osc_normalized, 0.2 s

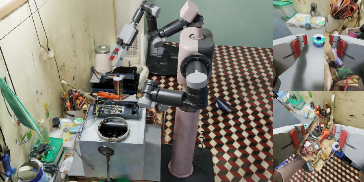R 514 -136 396, 43 38 -82, 51 -85 -13, 106. L 539 120 111, 84 7 -54, 12 -99 6, 87. Camera 123 1552 1344, 12 -82 -56, -99 -14 0

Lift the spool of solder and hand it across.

[0.000, 0.000, 0.000, 0.000, 0.000, 0.000, -1.00, 0.026, 0.005, -0.030, -0.008, 0.005, 0.007, -0.67]
